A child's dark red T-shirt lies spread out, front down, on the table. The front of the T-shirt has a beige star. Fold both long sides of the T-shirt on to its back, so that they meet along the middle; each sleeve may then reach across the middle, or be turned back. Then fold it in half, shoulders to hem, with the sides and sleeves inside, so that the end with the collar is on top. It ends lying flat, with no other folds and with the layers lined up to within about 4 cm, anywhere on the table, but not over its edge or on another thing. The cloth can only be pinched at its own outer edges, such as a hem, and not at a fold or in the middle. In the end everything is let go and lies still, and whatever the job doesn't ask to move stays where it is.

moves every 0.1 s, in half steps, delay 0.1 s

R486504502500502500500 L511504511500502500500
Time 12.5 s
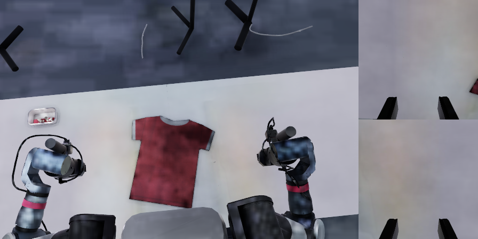C568 R585785319499599511600500509045e592743252 L388785306498600505599501517045e380730240

R471508505498504500500 L523508525500506500500
R436516511496506502493e505496527 L547516548498510500493e493488560
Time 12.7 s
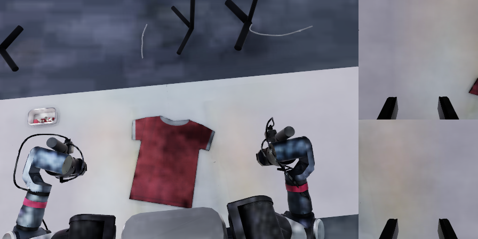C568 R585785319499599511600500508045e592744252 L389785307498600505599501516045e380730240

R416522516496510500493e499500540 L565524568496514500493e500488587
R393534520494510499492 L579532584496520500492
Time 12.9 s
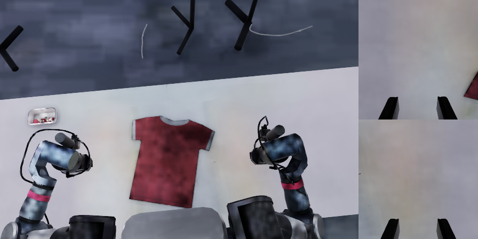C568 R579787320499600509600501504042e592743255 L394787311498600505599501513043e380730246

R378542524494510499495 L590540595498520500495
R374552524492510501494e450522565 L594550595496522500493
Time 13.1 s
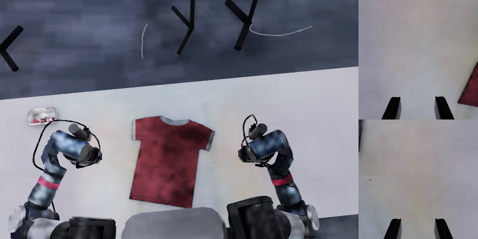C568 R569790322500600507600500499037e590745260 L401790320499600504600501506037e382731257

R381556520492512501500e447520562 L592554593496522500495e568510607
R403552517494512501494 L576552577496518498494e562500588
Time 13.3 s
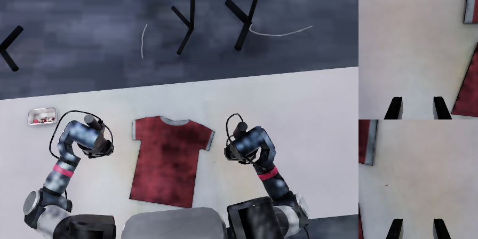C568 R553797325500600504600500492032e583748268 L414797332499600502600501496032e391735270

R420548513496510502495 L559546561496516500500
R447534510496508500494e478500532 L540534541498510500494
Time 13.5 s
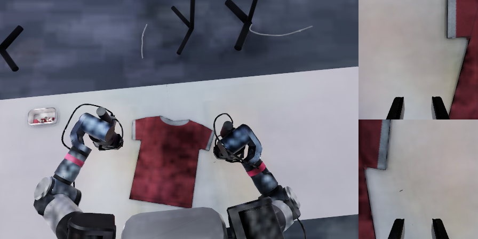C568 R545801326500600502599500489029e578750272 L420801339500600501600500491029e396735278

R463522506e499490530 L529522528500508500495
R489510505 L509512513
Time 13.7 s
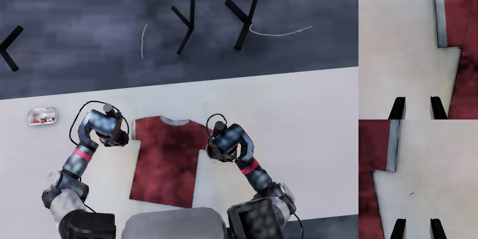C568 R538806328500600500599500485025e575750275 L425806344500600500599500486025e402735283

R496504500 L504504504
hold
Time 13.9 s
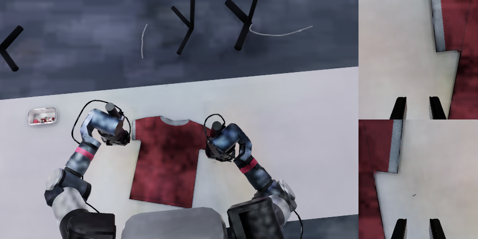C568 R537806328500600500599500486024e575750277 L426806345500600500599500485023e404735284

hold
hold
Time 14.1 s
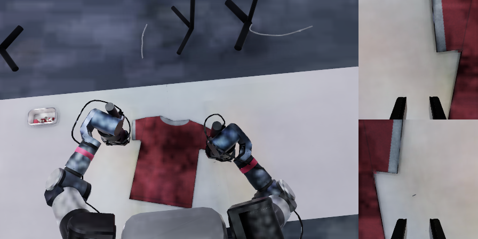C568 R537806328500600500599500485024e575750277 L426807345500600500599500485023e404735284

R487508505 L512506501
R477514509 L524514501
R452528517 L548528502
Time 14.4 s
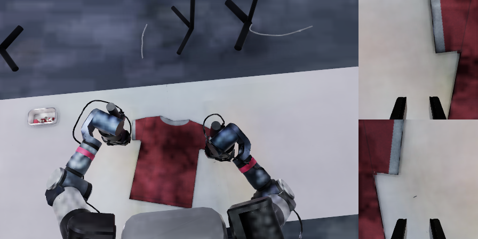C568 R536807329500600500599500485024e574750278 L427807345500600500599500485023e405736285

R433538522e459498542 L564540501
R427540522e457496543 L570542500
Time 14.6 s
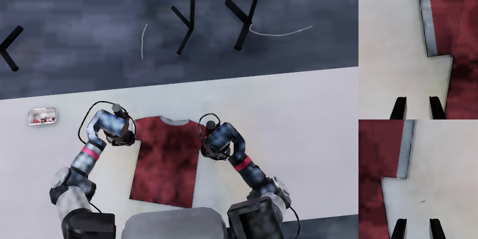C568 R530811331500600500599500485024e570750280 L432811345500600501599500485023e409737286

R437538525 L564540501
R452528517 L546528501
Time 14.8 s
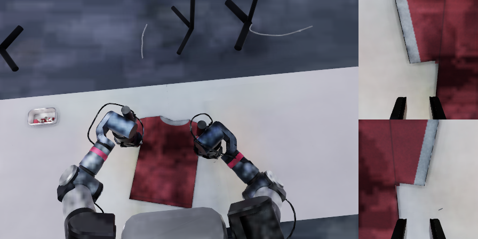C568 R523815333500600500599500485024e566750284 L440815345500600501599500485023e414739287

R467516510 L532518500498502500500
R483508504 L512508501
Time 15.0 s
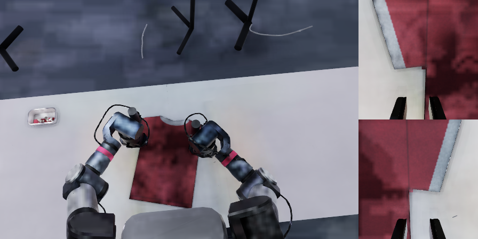C568 R519818335500600500599500485024e562750286 L444818345500600500599500485023e417740288

R494502499 L504502500
hold
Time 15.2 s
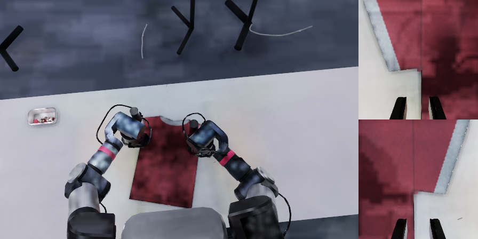C568 R518818335500600500599500485024e560750287 L445819345500600500599500484023e419740289

hold
R488508499 L510510497
R476518499 L521518494
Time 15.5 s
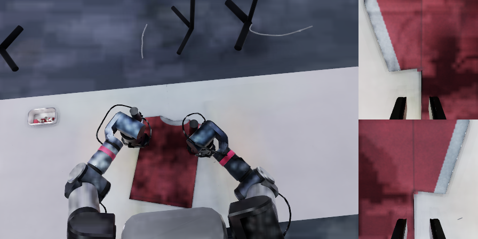C568 R517819335500600500599500485024e560750287 L446819345500600500599500484023e419740289

R478522499 L519522494
R488522499500502500500 L508524497
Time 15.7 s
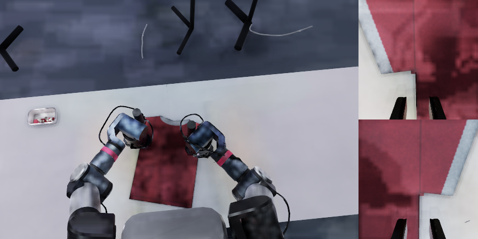C568 R515821335500600500599500485024e558751287 L448821345500600500599500484023e421741289

R496514500 L502514498
R498504500 L502504498
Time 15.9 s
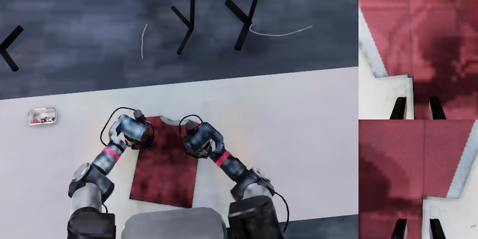C568 R514823335500600500599500484024e557751287 L448823345500600500599500484023e422741289

R498500500500500502495 L500500500502498500495
R498500500500500502495 L500500500502498500495
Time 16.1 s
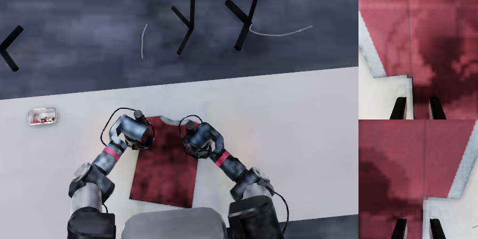C568 R514823335500600500599500484023e557751287 L448823345500600500599500484022e422741289

R500500500500500500494 L500500498500500500494
R500500500500500500494 L498500500500500500494
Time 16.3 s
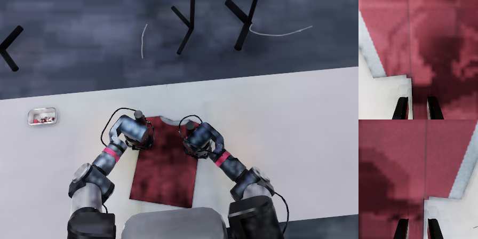C568 R514823335500600500599500484019e557751287 L449823345500600500599500485018e422741288

R500500500500500500494 L498500500500500500494
R500500500500500500494 L500500500500500500494
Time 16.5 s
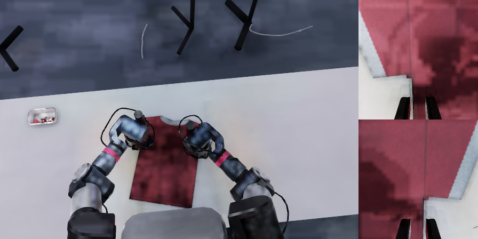C568 R514823335500600500599500484015e557751287 L449823345500600500599500484015e422741288

R500500500500500500495 L500500500500500500495
R500500500500500500495 L500500500500500500495
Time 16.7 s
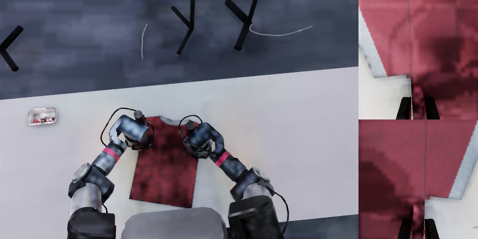C568 R514823335500600500599500484012e557751287 L448823345500600500599500484012e422741288

R500500500500500500495 L500500500500500500495
R500500500500500500495 L500500500500500500495
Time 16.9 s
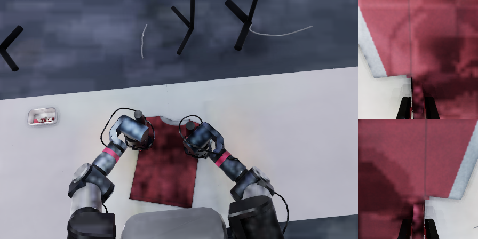C568 R514823335500600500599500484012e557751287 L448823345500600500599500484012e422741288

R500500500500500500507 L500500500500500500507
hold
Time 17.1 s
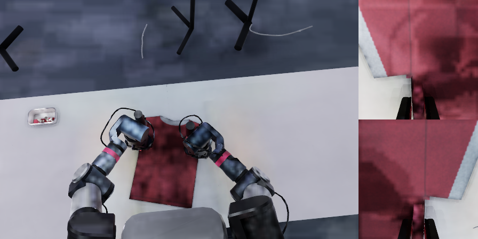C568 R514823335500600500599500484012e557751287 L448823345500600500599500484012e422741288

hold
hold
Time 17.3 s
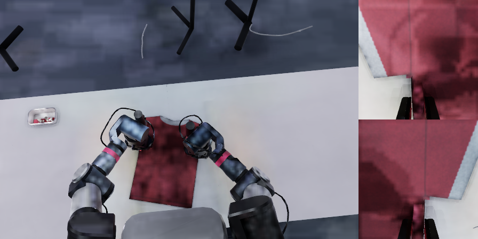C568 R514823335500600500599500484012e557751287 L448823345500600500599500484012e422741288

R500498496500496500500 L501498488500496500500
R503496494500492500500 L501496476500492500500
R505496489498486500500 L501498454500486500500
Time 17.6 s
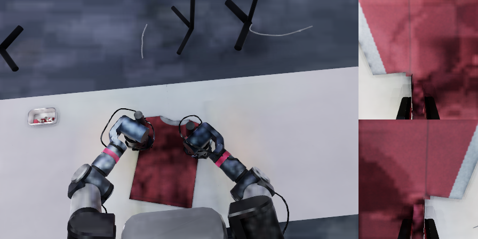C568 R514823335500600501599500486012e557751287 L449823343500600500599500487012e421742287

R508498483498480500500 L501498440500482500500
R508500481500476500500 L502500428500480500500
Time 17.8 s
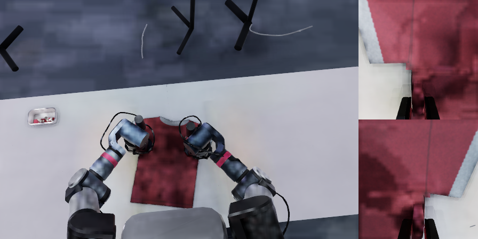C568 R514822334499600500600501492012e558751287 L449823338500600500600500493012e418744283

R508502479500476498500 L505500424500476500500
R504502480500478498500 L507502424498478500500
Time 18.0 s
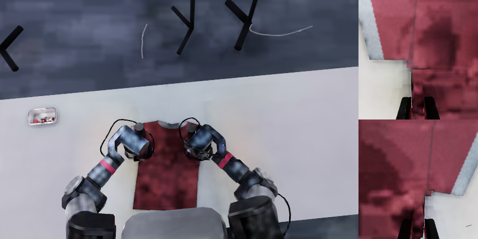C568 R515822332500600500600500501012e560751286 L449822330500600501600500502012e414747277

R502500482500478500500 L506502430500480500500
R504500486500484500500 L504500450500486500500
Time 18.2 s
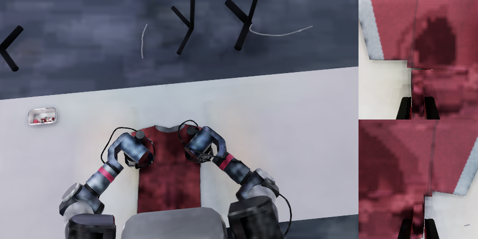C568 R515822330500600500600500510012e561751285 L450823323500600500599500511012e412749272

R503500490500490500500 L504500464500492500500
R501500494500494500500e511494507 L504484484
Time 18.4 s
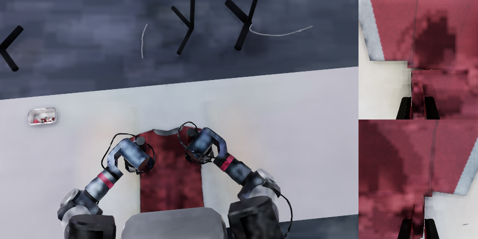C568 R516822329500600500599500514012e562751285 L450823319500600500599500515012e411750268

Re509492509 L505472494
R500500502500498502500 L516450504
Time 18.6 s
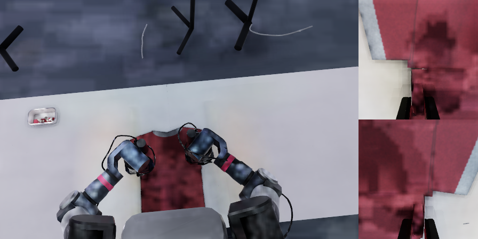C568 R516822328500600500599500516012e563750285 L451822316500600500599500516012e411751267

L526432505500500504500
R502500502499500510500 L543424509501500510500
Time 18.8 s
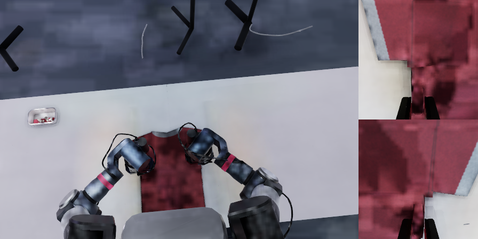C568 R516822328499600500599501517012e564750286 L452815316498600499599502517012e411750268

R502500502498500516500 L557424511500502514500e538478573
R504500500498502518500 L567438512500502520500e546460594
